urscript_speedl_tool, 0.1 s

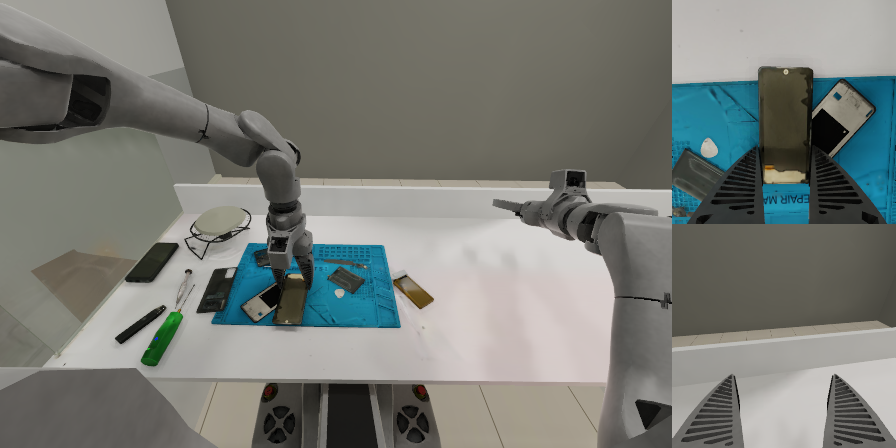R 510 405 639, 18 43 89, 98 0 -20, 119. L -109 542 479, 0 100 1, -100 0 6, 65. Base. Camera 581, 0 59 81, 100 0 0

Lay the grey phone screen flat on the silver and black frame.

speedl(in_tool([0.000, 0.000, 0.000, 0.00, 0.00, 0.00]), a=5) # right
rq_move(2) # right
speedl(in_tool([-0.013, 0.052, 0.001, 0.00, -0.03, 1.05]), a=5) # left
rq_move(128) # left
set_base([0.000, 0.000, 0.00])
